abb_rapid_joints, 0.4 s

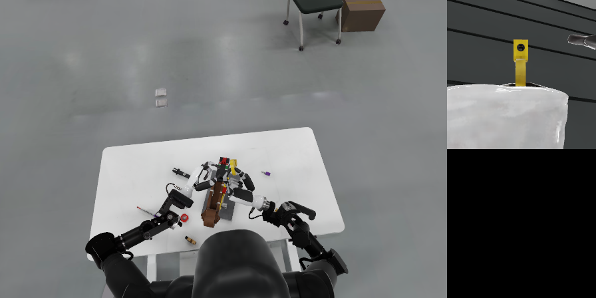R joints 16 -16 65 112 87 -20 -23, 379 -46 427, 85 9 52, 3 97 -23, 10, tips -56 137 182, -63 167 193, -55 135 143, -77 133 138, -98 136 136. L joints -45 32 -20 -101 43 32 -24, 404 3 356, -2 -99 10, 84 4 55, 25, tips 24 135 191, 31 178 202, 30 137 150, 52 135 148, 72 138 148. Camera 2 -7 1229, 50 -1 -87, -6 -100 -2
T_ROB_R: MoveAbsJ [16.2,-16.3,65.4,111.7,86.7,-20.0,-22.6], vmax, fine, tool0;
T_ROB_R: g_MoveTo 9.7;
T_ROB_R: Set_thumb [-55.7,136.7,182.3];
T_ROB_R: Set_index [-62.5,167.1,193.0];
T_ROB_R: Set_middle [-54.9,134.7,143.2];
T_ROB_R: Set_ring [-77.2,133.3,137.7];
T_ROB_R: Set_little [-97.7,136.4,135.6];
T_ROB_L: MoveAbsJ [-45.2,32.2,-20.0,-101.2,43.3,32.4,-23.9], vmax, fine, tool0;
T_ROB_L: g_MoveTo 24.9;
T_ROB_L: Set_thumb [24.5,135.3,191.1];
T_ROB_L: Set_index [30.7,178.3,202.4];
T_ROB_L: Set_middle [29.7,136.9,150.5];
T_ROB_L: Set_ring [52.1,134.6,147.7];
T_ROB_L: Set_little [72.3,137.5,148.2];

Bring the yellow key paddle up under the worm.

T_ROB_R: MoveAbsJ [25.4,-23.8,63.8,109.5,65.4,-16.4,-24.6], vmax, fine, tool0;
T_ROB_R: g_MoveTo 0.0;
T_ROB_R: Set_thumb [-55.7,136.6,182.4];
T_ROB_L: MoveAbsJ [-40.9,32.1,-23.8,-100.5,44.1,29.5,-25.7], vmax, fine, tool0;
T_ROB_L: g_MoveTo 29.6;
T_ROB_L: Set_thumb [24.3,135.7,190.9];
T_ROB_L: Set_index [30.5,177.5,202.2];
